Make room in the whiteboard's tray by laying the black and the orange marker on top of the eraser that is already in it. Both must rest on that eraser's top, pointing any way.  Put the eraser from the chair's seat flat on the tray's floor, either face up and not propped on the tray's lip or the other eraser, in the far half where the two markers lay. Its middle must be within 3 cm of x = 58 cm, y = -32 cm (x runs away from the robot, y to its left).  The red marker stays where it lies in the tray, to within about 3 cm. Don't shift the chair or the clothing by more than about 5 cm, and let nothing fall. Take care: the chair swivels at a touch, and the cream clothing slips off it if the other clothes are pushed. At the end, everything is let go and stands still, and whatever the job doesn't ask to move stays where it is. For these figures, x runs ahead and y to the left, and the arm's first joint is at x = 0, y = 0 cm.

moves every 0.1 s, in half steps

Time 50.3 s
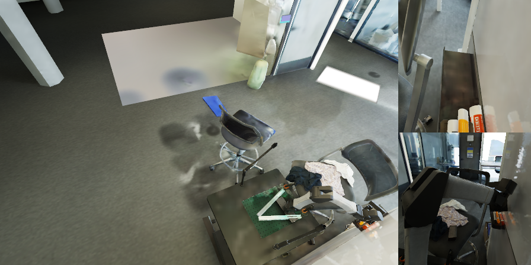C550 R802863359585546525537483409038

R498508502
R498510502
R500510502
R498508502
R498508502
R500508502
R500508502
R500508502
R500508502
R500508502
R500508502
R500506502
R500506502
R500506500
R500506500
R500504500
R500504500
R500504500
hold
R500504500
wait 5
R485502492501502504500
R470504486501504508500
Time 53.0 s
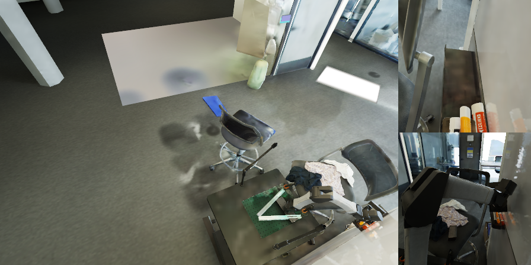C550 R801865359584549526537485408038

R446500478503508510493
R430486466501512508493
R443466470498510502500
R445456470498510498496
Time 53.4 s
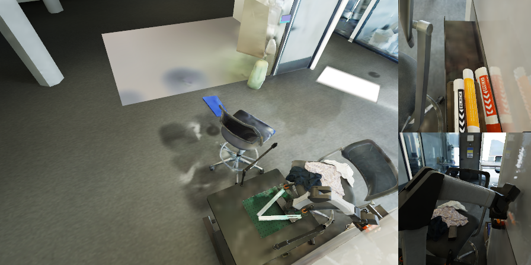C550 R791870355579557523532494406029

R439462469498512502494
R448470473498510500500
R472494478495504495494
R488512488493500493492
